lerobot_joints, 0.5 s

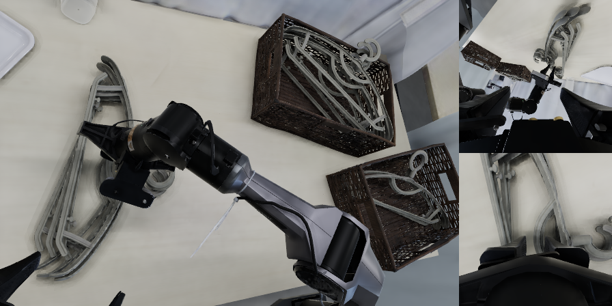R joints 50 135 -119 0 64 -111, 336 113 82, 15 17 -97, -30 -93 -21, 26. L joints -84 21 -30 38 62 114, 133 183 246, 60 -57 -57, 50 82 -28, 99. Camera 162 206 684, 26 -45 -85, -8 -89 45
{"right_j1.pos": 50.2, "right_j2.pos": 134.7, "right_j3.pos": -118.7, "right_j4.pos": -0.3, "right_j5.pos": 64.2, "right_j6.pos": -111.0, "right_grip.pos": 26, "left_j1.pos": -84.4, "left_j2.pos": 21.2, "left_j3.pos": -30.1, "left_j4.pos": 38.0, "left_j5.pos": 62.3, "left_j6.pos": 114.3, "left_grip.pos": 99}

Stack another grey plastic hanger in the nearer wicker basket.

{"right_j1.pos": 50.1, "right_j2.pos": 138.9, "right_j3.pos": -121.2, "right_j4.pos": 0.1, "right_j5.pos": 64.3, "right_j6.pos": -111.2, "right_grip.pos": 26, "left_j1.pos": -84.4, "left_j2.pos": 21.2, "left_j3.pos": -30.1, "left_j4.pos": 38.0, "left_j5.pos": 62.3, "left_j6.pos": 114.3, "left_grip.pos": 100}
